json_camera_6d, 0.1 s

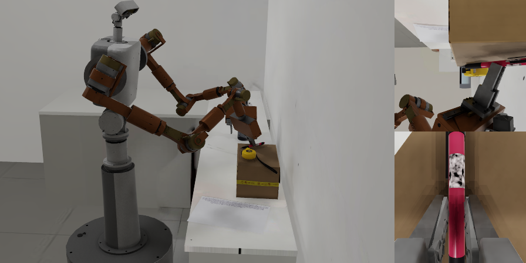R 256 53 2045, 37 77 51, 51 29 -81, 8. L 214 -1 2162, -7 76 -64, 100 2 -9, 84. Base. Head -10 50. Camera 934, 0 -94 -34
{"right": {"position": [0.256, 0.053, 2.045], "rotation": [0.778, -0.561, 0.282, 0.506, 0.293, -0.811], "gripper": 0.008}, "left": {"position": [0.214, -0.001, 2.162], "rotation": [0.053, 0.647, 0.761, 0.996, 0.022, -0.089], "gripper": 0.084}, "base": [0.000, 0.000, 0.000], "head": [-0.175, 0.871]}

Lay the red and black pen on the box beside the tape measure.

{"right": {"position": [0.257, 0.062, 2.044], "rotation": [0.776, -0.561, 0.288, 0.506, 0.281, -0.815], "gripper": 0.000}, "left": {"position": [0.214, -0.001, 2.162], "rotation": [0.054, 0.647, 0.760, 0.996, 0.022, -0.090], "gripper": 0.084}, "base": [0.000, 0.000, 0.000], "head": [-0.173, 0.870]}
